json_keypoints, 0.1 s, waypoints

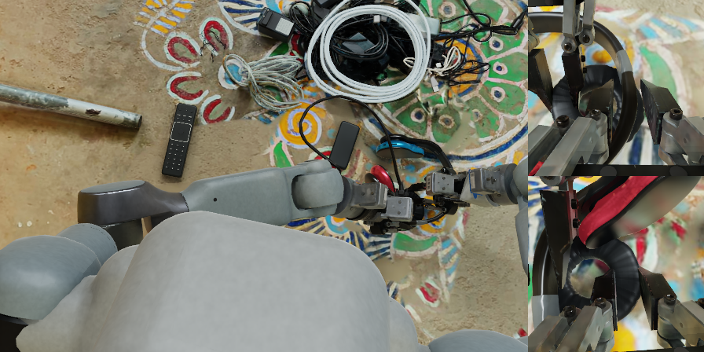R 315 -255 18, -11 63 -77, 99 17 -1, 19. L 261 -266 44, 2 -71 -71, -100 -8 5, 22. Camera 73 -3 1373, 16 3 -99, 20 -98 0
{"right": {"points": [328.1, -330.6, 109.6, 295.4, -258.1, 17.7, 333.7, -251.5, 17.5]}, "left": {"points": [257.9, -180.8, 129.0, 239.6, -267.4, 45.3, 281.6, -263.9, 43.2]}}

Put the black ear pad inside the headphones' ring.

{"right": {"points": [327.6, -331.1, 109.8, 287.0, -259.5, 18.1, 342.3, -250.3, 17.9]}, "left": {"points": [252.0, -161.1, 175.7, 233.0, -248.2, 92.3, 277.6, -244.2, 90.0]}}
